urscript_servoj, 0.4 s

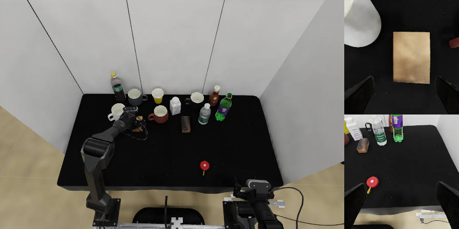R joints 3 -1 -28 -2 66 1, 96 -311 235, 83 0 -55, 0 -100 0, 101. L joints -14 112 -72 13 35 -29, 426 233 61, 32 4 -95, 11 -99 -1, 91. Camera -98 15 1064, 52 0 -85, 3 -100 2
servoj([0.0557, -0.0121, -0.4856, -0.0356, 1.1593, 0.0246]) # right
rq_move(0) # right
servoj([-0.2512, 1.9554, -1.2621, 0.2242, 0.6148, -0.5043]) # left
rq_move(25) # left

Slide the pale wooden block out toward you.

servoj([-0.2690, 2.0506, -1.3158, 0.2401, 0.5758, -0.5225]) # left
rq_move(26) # left
